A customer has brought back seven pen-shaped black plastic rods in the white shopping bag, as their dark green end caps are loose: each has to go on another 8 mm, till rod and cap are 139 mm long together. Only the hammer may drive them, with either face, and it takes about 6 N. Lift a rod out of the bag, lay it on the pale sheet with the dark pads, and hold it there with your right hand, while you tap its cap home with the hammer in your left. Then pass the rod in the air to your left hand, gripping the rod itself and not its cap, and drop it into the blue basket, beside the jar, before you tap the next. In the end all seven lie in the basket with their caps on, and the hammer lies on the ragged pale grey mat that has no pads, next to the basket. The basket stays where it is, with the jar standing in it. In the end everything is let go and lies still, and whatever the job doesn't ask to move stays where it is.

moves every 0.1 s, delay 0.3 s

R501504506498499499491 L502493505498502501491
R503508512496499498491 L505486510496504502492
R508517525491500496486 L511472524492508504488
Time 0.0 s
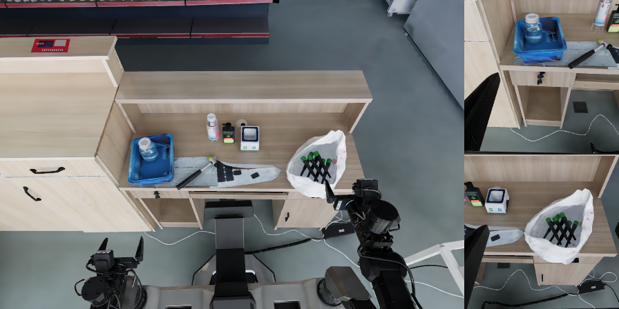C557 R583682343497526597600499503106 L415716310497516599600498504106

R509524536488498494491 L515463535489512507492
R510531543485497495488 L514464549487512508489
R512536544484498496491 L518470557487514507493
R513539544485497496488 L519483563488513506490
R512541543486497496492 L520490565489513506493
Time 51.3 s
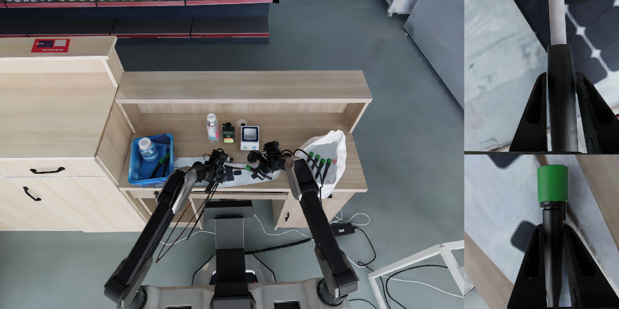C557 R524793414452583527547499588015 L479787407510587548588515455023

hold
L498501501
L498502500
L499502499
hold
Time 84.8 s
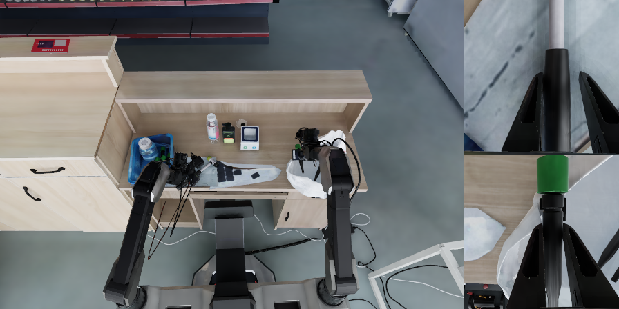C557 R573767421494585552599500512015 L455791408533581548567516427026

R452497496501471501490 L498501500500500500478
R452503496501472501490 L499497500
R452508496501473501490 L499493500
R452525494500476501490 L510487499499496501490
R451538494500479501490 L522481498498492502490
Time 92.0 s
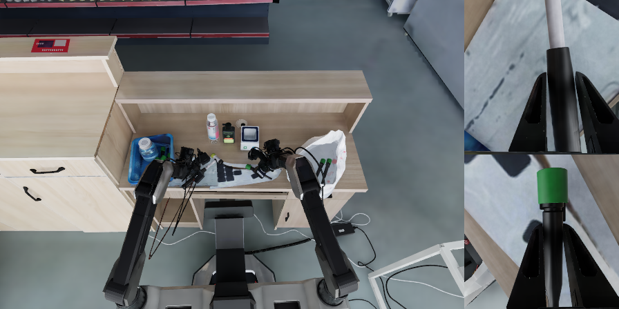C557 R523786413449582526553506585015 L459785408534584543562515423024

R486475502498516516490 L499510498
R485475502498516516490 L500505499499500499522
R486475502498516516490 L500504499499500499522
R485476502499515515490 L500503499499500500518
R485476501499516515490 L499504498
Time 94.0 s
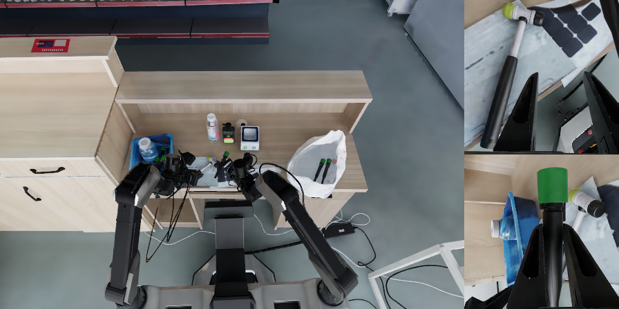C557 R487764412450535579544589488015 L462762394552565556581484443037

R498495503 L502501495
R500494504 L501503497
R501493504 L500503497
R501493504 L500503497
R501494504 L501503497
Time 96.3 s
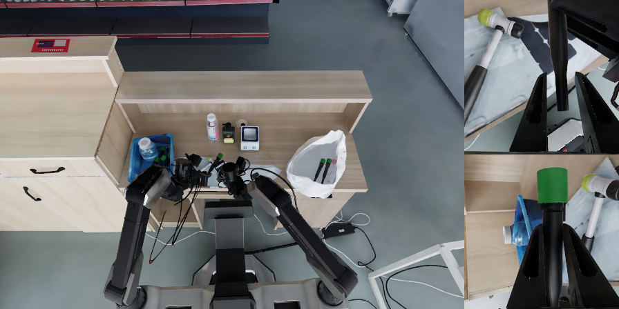C557 R479764411455533583533592481015 L473764395554558560583472452023

L501500501500501500485
hold
hold
R498500500500500500520
R499500500500500500520
R500501500500500500516
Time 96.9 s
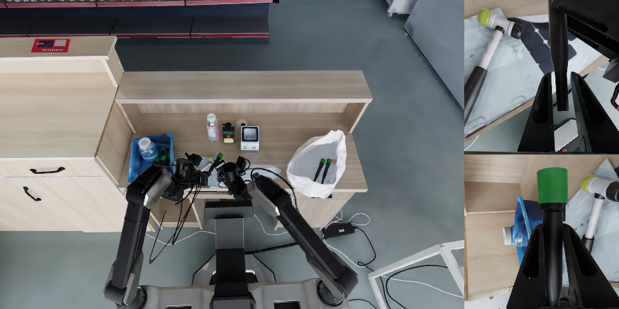C557 R479764411455533583533592481015 L473764395554558560583472452016

R500502499
hold
hold
hold
R506498497
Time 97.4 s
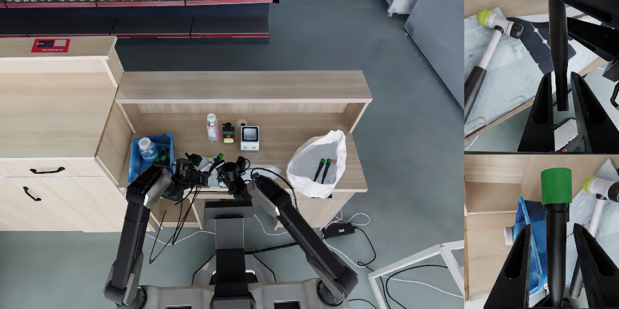C557 R479763411455533583533593481034 L473764395555558560583472452016

R511496495
R523492490 L493499500
R535486488500500499500 L487497500
R549486492497500493500 L470495502500499501490
R557486498495501489500 L458492503500499502490
R564486504493502486500 L444491507500497506490
R568488506492501484500 L438492509500497510490
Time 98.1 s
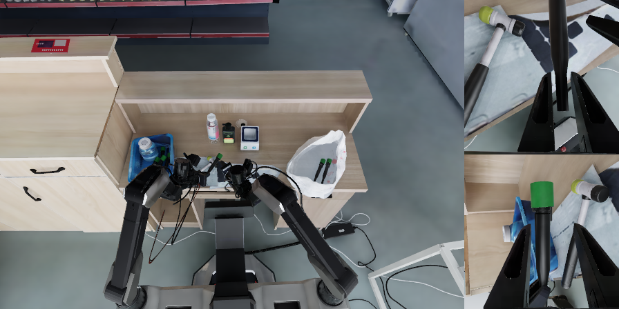C557 R486763407455534583533592480034 L472764395555558559583471452016

R569489508491501483500 L434493511500497512490
R570489508491502483500 L432493513501497513490
R569489508492501483500 L431492515502496514490
R569490507492501483500 L431492514501496514490
R570492507491502484500 L435498513501497511490
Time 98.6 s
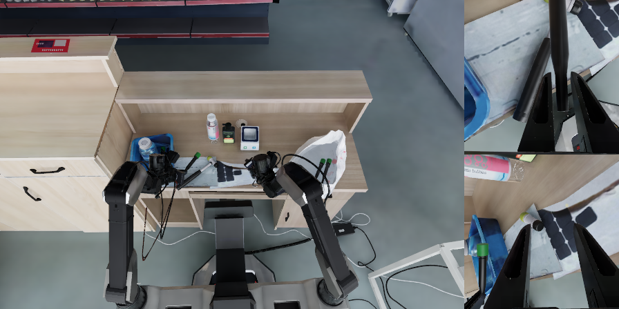C557 R519761408469558576560573468034 L443762397545567559587482454016

R569491508492502484500 L439503513501497509490
R569492508492501483500 L445514511500498505490
R569494507492501483500 L451524508
R568500506492502484500 L461529506
R567506506493503485500 L470529504
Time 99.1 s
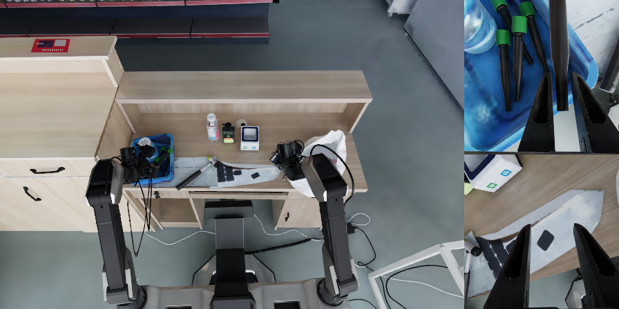C557 R551760411490576565580545460034 L412761402529573562590500457015

R565517505493502486500 L484522502
R563528503492502488500 L493516501
R561533501492502489500 L498507501501500501530
R559533500493502490500 L499501501501500501530
R544527500495502493500 L499500501501500501523
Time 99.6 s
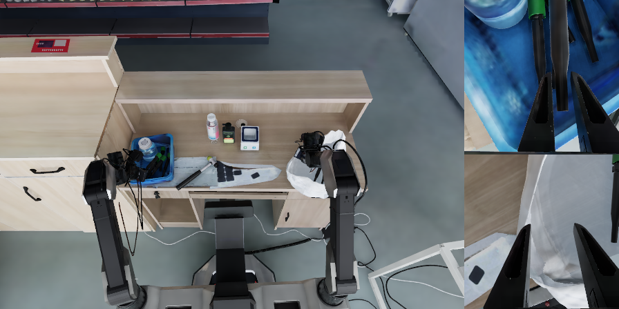C557 R582761415512582557589517457034 L398773403528575560591499458015

R531520499496502495500 L499500500501500501505
R515511500498500497500
R504505500
hold
hold
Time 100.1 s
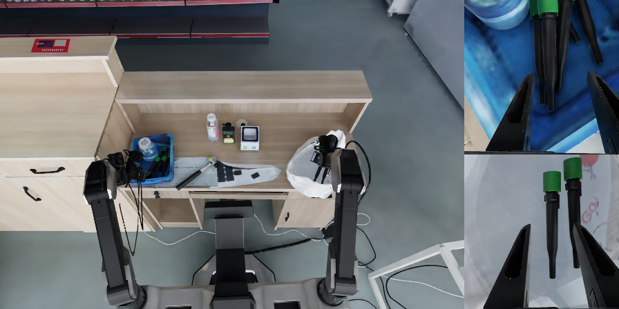C557 R603772416525583549589501454034 L398774404528574561591500458044

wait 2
R501505501 L503493499
R501511501499500501500 L506487498
R501524500497501501500 L517477497499503500500
R501535501497501502500 L528472495498505500500
R501540500497500502500 L545476499498512502500
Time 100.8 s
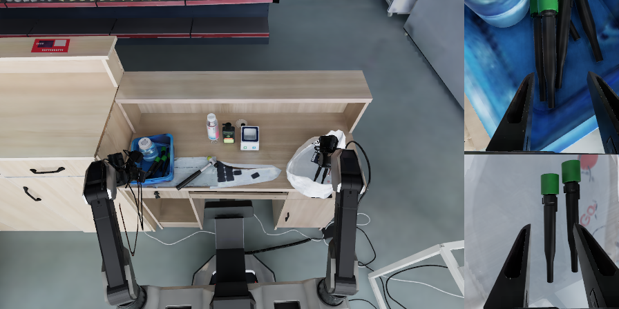C557 R604773417525583550589500454034 L398773404527574561591501459044

R502539499497500501500 L556483502497518503500
R503531500 L565491505495521503500
R502525501 L566496506495522503500
R502517501 L565506506496517503500
R501512500 L563515505497512502500
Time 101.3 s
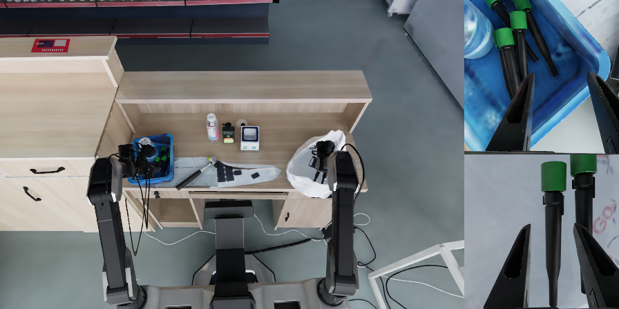C557 R604787418524585547589500454034 L416763403535578552582502443044

R501506500499501501466 L560525503497507500500
R501503500499501501466 L556531502498503500500
R501501500500500501480 L541526501
R501501499500500501487 L529518500
R501501499500500500487 L513508501
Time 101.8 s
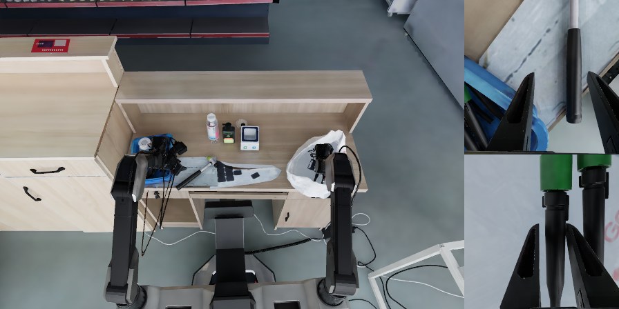C557 R605793418524585546589500454017 L445768407542582540566503425044

R500500500500500500487 L505502502
L501500502
hold
hold
hold
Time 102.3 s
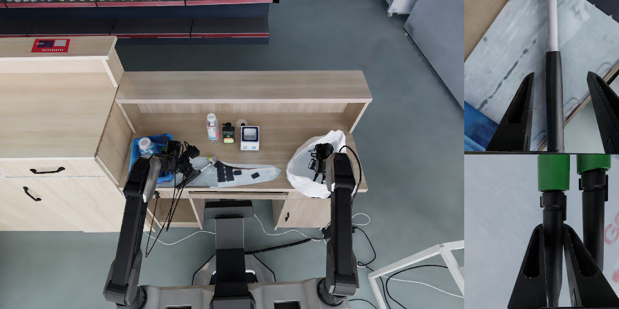C557 R605793419524585546589500454014 L454774407542582538565502424044

hold
hold
hold
hold
hold
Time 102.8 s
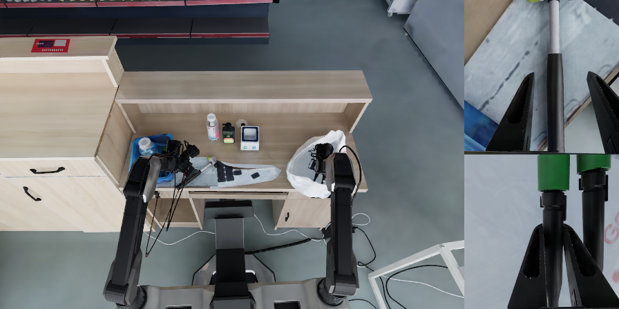C557 R605793419524585546589500454014 L455774407542582539566502425044

R500496500 L501505499501499501500
R500491500 L500510499502499502500
R497478499 L501522497504500504500
R493465500 L500531497506500505500
R483452503502494500490 L500535495505501505500
R474447505503488500490 L500533494503501505500
R464449504503480500490 L499525497502501503500
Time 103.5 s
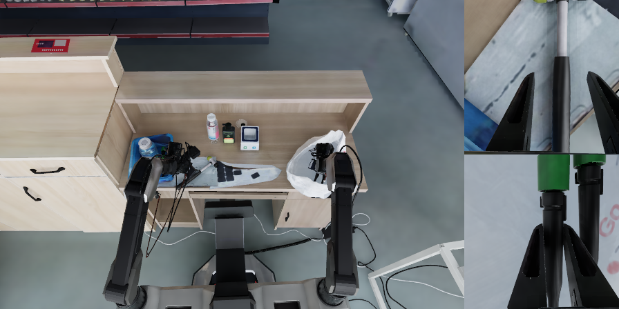C557 R605790417524587544589499454014 L454777409538581545568509427044

R459453503502474500490 L500518499
R455467501502472501490 L499512500
R452478501503472501490 L499509500
R450490499502471501490 L499503501501502501460
R448497499501471501490 L500500501501502501460
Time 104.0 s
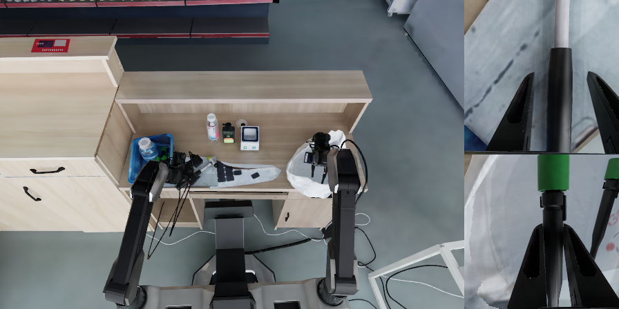C557 R593772417512586550598500478014 L454789408534581548568514428044

R448500499501471500490 L500499501501502501470
R448501498501471500490 L500500501501502501478
R447502498500471501490 L499500501501502501478
R447502499500471501490 L499500500501501501478
R448508500501472500490 L500495500
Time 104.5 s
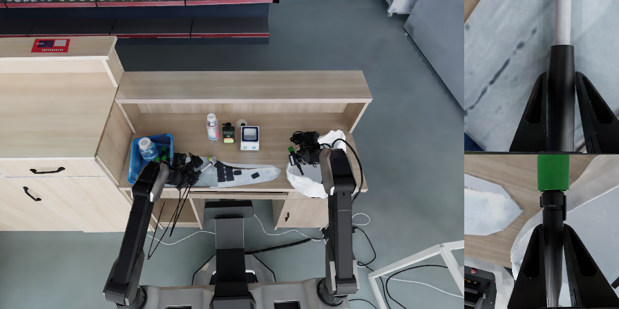C557 R567766416481584550594500535014 L454791408534581548568514428023

R448514499501474500490 L501491500
R448531497499477501490 L512486499499496501490
R448544496499479500490 L523480499498492502490
R456553495498484500490 L545479497497486503490
R462556494497487500490 L561479499497483503490
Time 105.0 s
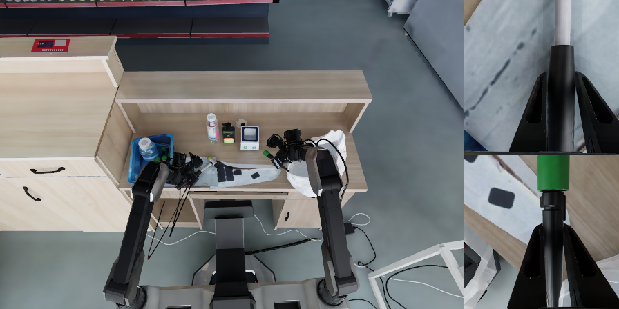C557 R544767415461583539569499572014 L454791408534581548567514427023

R477548495498492499490 L567482499499485502490
R488539496499496500490 L563488498499487501490
R496526496 L545499495499491500490
R499514499 L532505496501496499490
R499504501 L517505497
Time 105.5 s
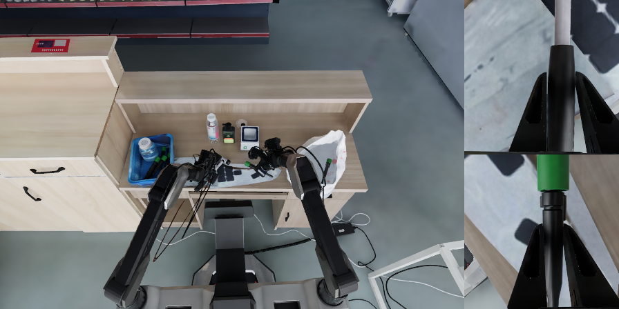C557 R525788413452583527548500588014 L475786405515588546583514446023

L510502499
L506497502
L504497502
L503497502
L502496502
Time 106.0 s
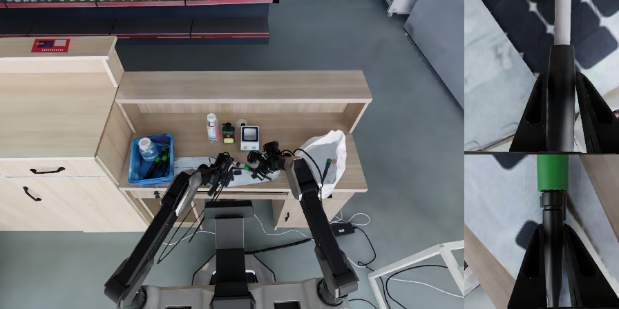C557 R524792413451583526547500588014 L486789403512588546586515450023

L502496502
L502496501
L502496501
L502497501
L501497502
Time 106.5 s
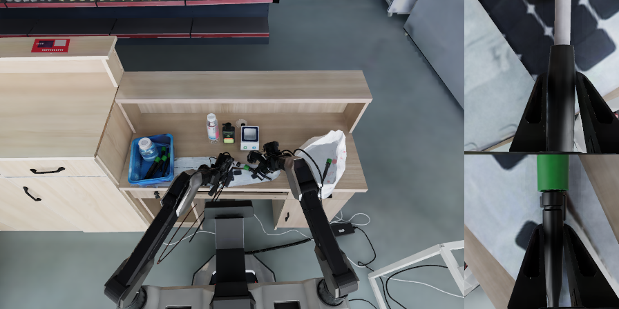C557 R524792413451583526547500588014 L487789403512588546586514451023

L500497502
L500497502
L500497501
hold
hold
hold
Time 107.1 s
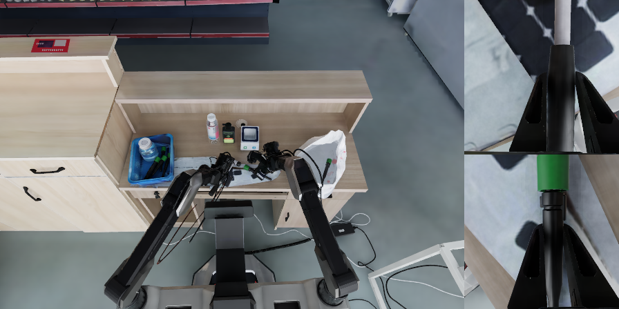C557 R524792413451583526547500588014 L487788403512588547586514451023

hold
L487498507
L473495514
L511498493
L555502469
L527502484499504500490
L467500516499506500490
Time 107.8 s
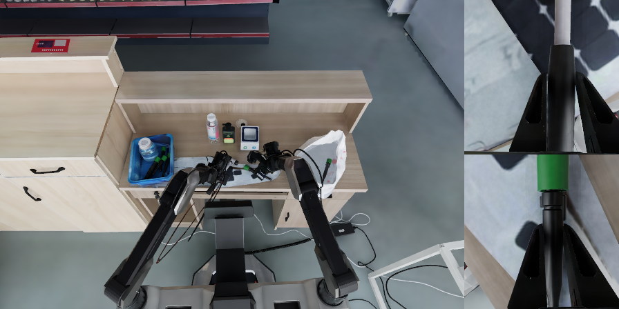C557 R524792413451583526547500588014 L483787405511587547587514454023

R500499502 L478502510
L534503480501495502490
L530501483499505498490
L473498514499509498490
L474502511
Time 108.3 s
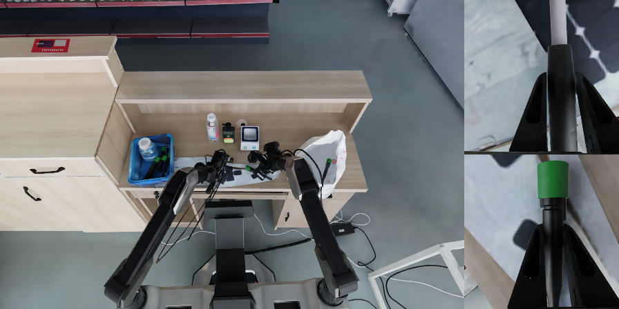C557 R524793413451583526547500588014 L484787405507587549589517458023

L533504481501494502490
L531502483499505499490
L473498514498509499490
L435499533
L457497524501494502490
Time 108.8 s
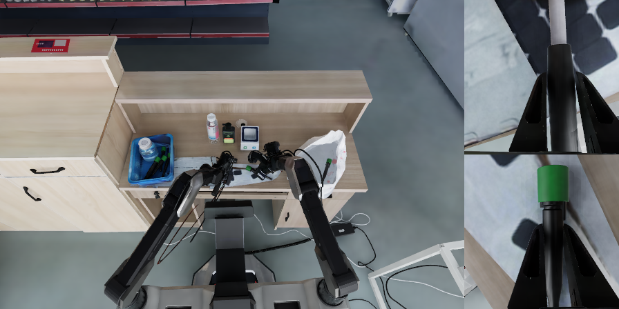C557 R525793413452583527548500588014 L487786404507587549590516459023

hold
L514501492500505500490
L505501497
hold
hold
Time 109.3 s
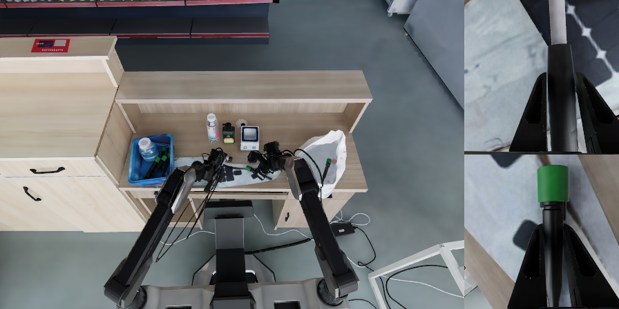C557 R524793413451583526547500588014 L480786407511587547588514454023

hold
hold
hold
hold
L495496501
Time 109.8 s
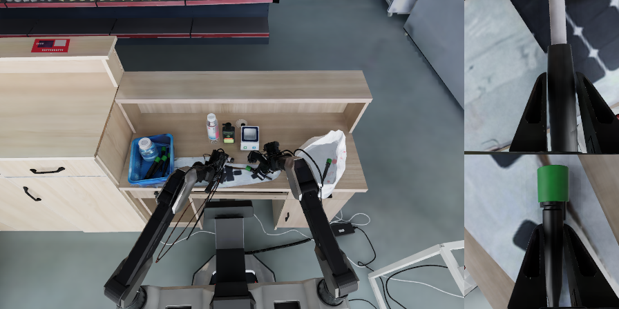C557 R524793413451583526547500588014 L481786406511587547587515452023

L490492501500501499490
R500495500 L477490503501507498490
R500490500 L466489504502513498490
R499481500499501501490 L455496504503518497490
R498472501500503502490 L451503503504522496490
R493470502499508507490 L455512502502518497490
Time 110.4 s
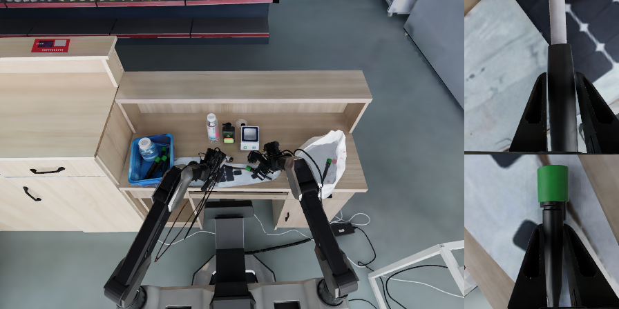C557 R524793413451583526547500588014 L476784407517586547582514444023

R488471501498512512490 L460518501501512498490
R485476500497515515490 L476520501501507499490
R485479499496517516490 L486524498
R484480498496517516490 L496520496
R484480498496517516490 L500514496
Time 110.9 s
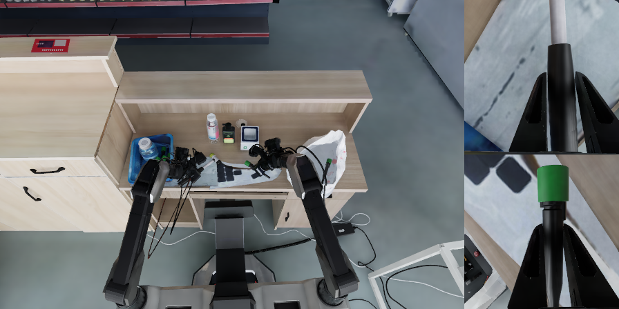C557 R522782414445578530559511580014 L456786409535582545562516423023

R483480498496517516490 L501507497499500500522
R483481498497517516490 L500507496498500500522
R483481497497517516490 L500507496498500500518
R484482497496517516490 L500507495
R483483497496517516490 L498501493
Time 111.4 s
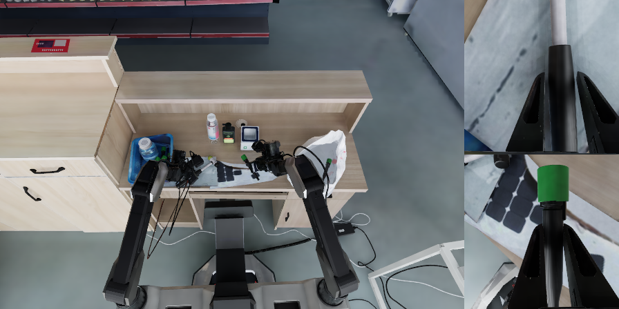C557 R514774414436564543575538555014 L454790409536582545561516422034

R482483498497517516490 L496494490
R476488497496517516490 L494477486498499498500
R471493497496517516490 L492464483498498497500
R465497496496516516490 L500460479498492490496
R463503494495516516490 L510463476497487484500
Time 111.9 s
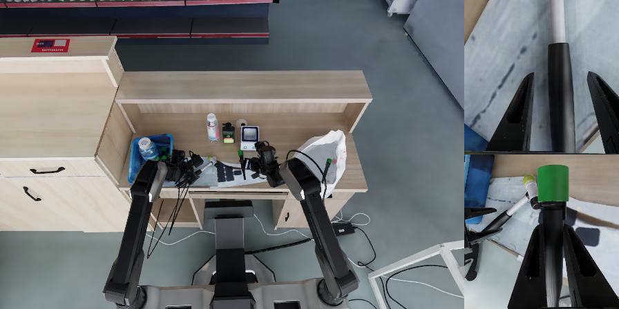C557 R506765414436549559572565525014 L454787407536582544561515422044

R462506494495516516490 L518470470495485480494
R461504495496516516490 L525473467495484478500
R462504496496516515490 L526475466495485478500
R463504496496515514490 L525476468495486478500
R471503496497510510490 L518483476496489484500
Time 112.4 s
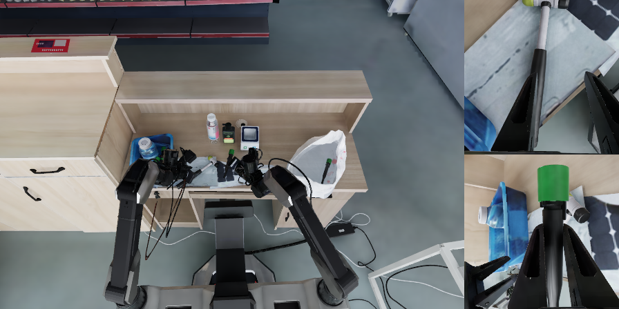C557 R492762413445537575552585496014 L457767399546571553576498435039

R479504496498506507490 L513491481497493490500
R490503497499504503490 L506499488497496496500
R498503499 L503504493497499499500
L501505496
L501505496
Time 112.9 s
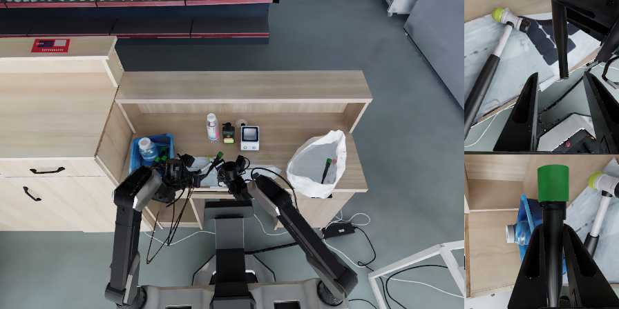C557 R478762411454532583533593483014 L466757390554558561583474451037

L500505497
L500505497
L500505497
L500503498
L500502498
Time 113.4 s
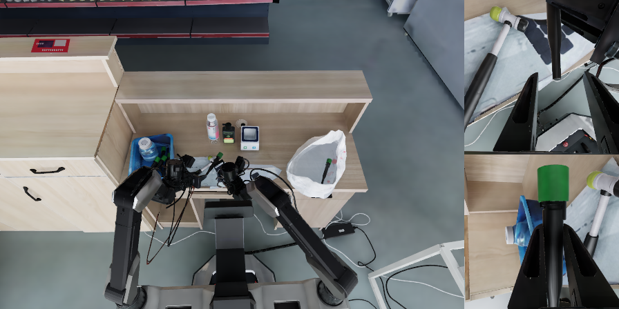C557 R478763411455532584532593482014 L467756389554558561583473451037

L500502499
L500501499
hold
L502503502
L504505505
L508510510
L511513515
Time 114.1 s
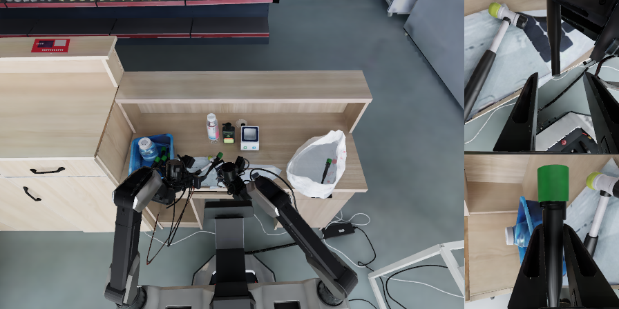C557 R478763411455532584532593482014 L467757389554558560583472452037

L512514515
L512513513
L508508510
L506504507
L502501505501500500462
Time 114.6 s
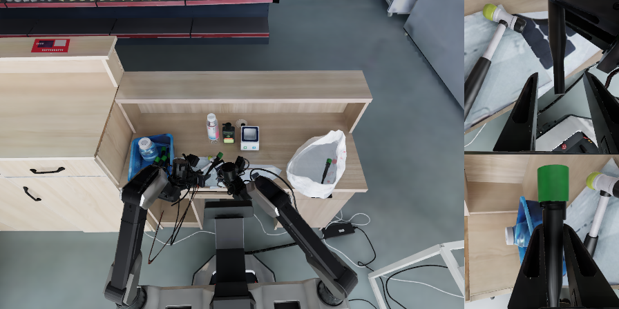C557 R478763411455532584532593482014 L471762393555559560583472452037

L501500503501500500462
L500500502501500500477
L501499501500500499486
L501499501500500500486
L501499501500500500486
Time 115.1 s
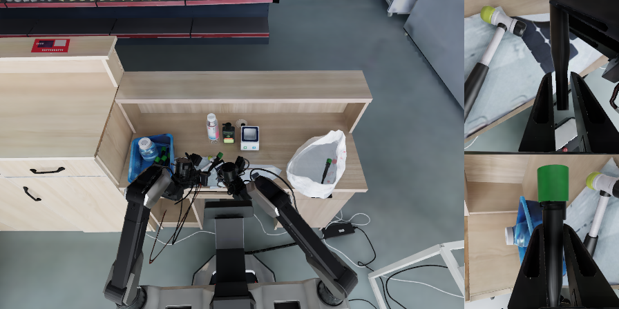C557 R478763411455532584532593482014 L473764395554559560583472452015

L501499502
hold
R500500500500500500521
R500500500500500500521
R500500500500500500516
hold
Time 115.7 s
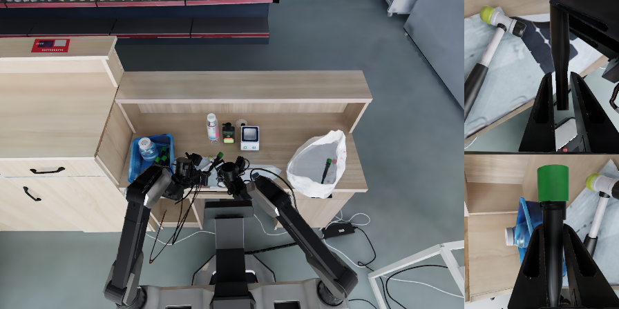C557 R478763412456532584532593482014 L473764396554559560583472452015

hold
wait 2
R505498497
R511496495
R525493489499499499500 L494498500
R536486488499500498500 L488497500
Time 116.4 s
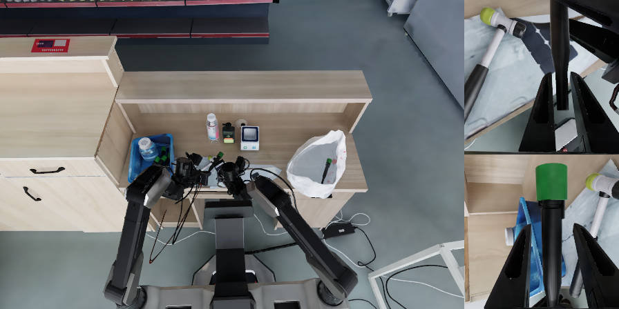C557 R478763411456532584532593482034 L473764396554559560583472452015

R551485493496501491500 L472495502
R559485498493500486500 L458492505501500502490
R566485504491500482500 L446492513501498507490
R571486508490501480500 L442493519501498510490
R571486509490501479500 L440492526501498512490
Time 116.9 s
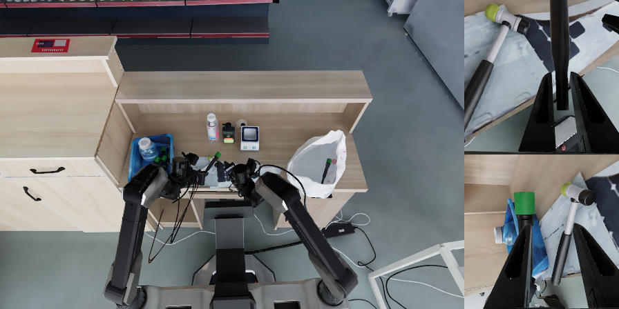C557 R491763406457538582539590479034 L470764395555559559583470452015

R571488508490501479500 L438491531502497514490
R570489508490500479500 L438491533502497515490
R570489509490500479500 L439493533502497514490
R571490509490501479500 L441499528502497511490
R571492508490502478500 L443508522500498509490
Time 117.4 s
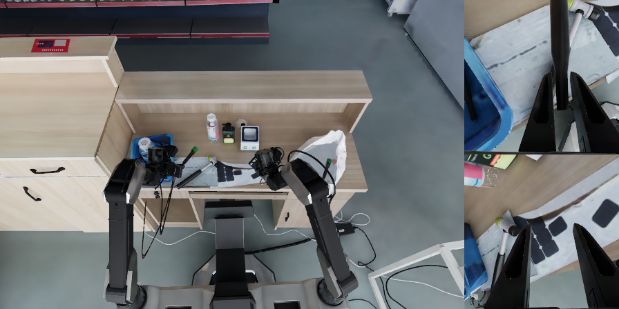C557 R523762408476566571570563465034 L443762403543568559588484455015

R571493507490502478500 L447518515499499506490
R570495507490501478500 L450522512
R569501507490501479500 L461526506
R568508507491501481500 L469528504
R566523504490501483500 L483522502
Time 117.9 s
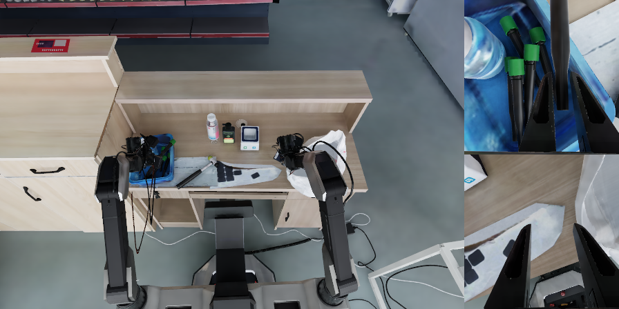C557 R560759412509582556589519459034 L414763415529574561591500458015

R565532503491501485500 L492515501
R561536502491502486500 L497507500501501501531
R559536502492502487500 L498501501502501501531
R543529501494501491500 L498500500501501501524
R531522500496501494500 L498501499500501501506
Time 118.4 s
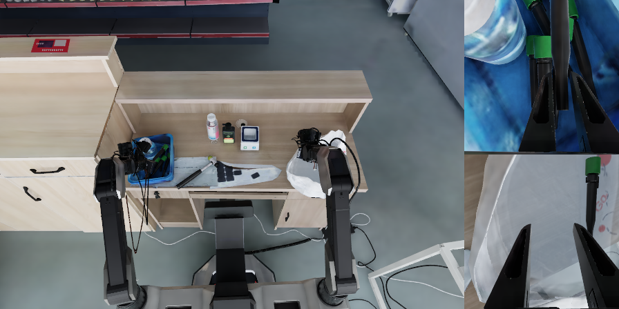C557 R588762417533582547591487460034 L404774416528575560591499459015

R515512500497501497500 L498500499
R505505500 L498500499
L498501499
hold
hold
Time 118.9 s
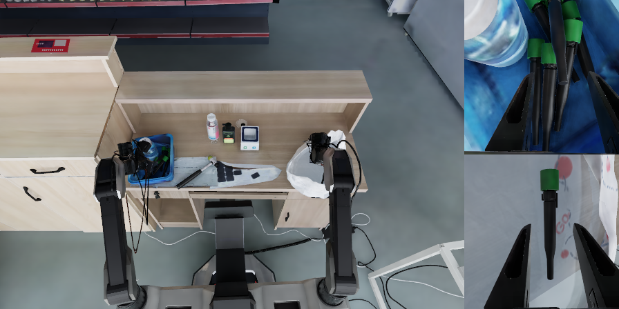C557 R607774418546580539587470460034 L404773416528574561591500458045

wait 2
R502505500 L503494498
R503510500 L506488497
R507521499499501500500 L516477495500503501500
R511532498497501501500 L526470494500505501500
R513536497496501501500 L541475493498513502500
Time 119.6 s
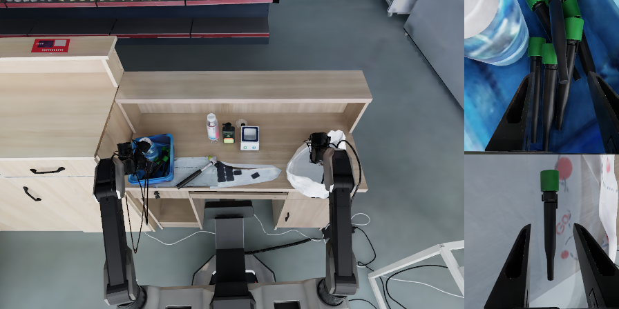C557 R607774418546580539587470460034 L404773416528574561591501458045

R513534497497501501500 L549484493496520503500
R509527498 L555492494495523504500
R507523499 L557497495496523504500
R505515500 L559508493497517502500
R504511500 L558516492497512501500
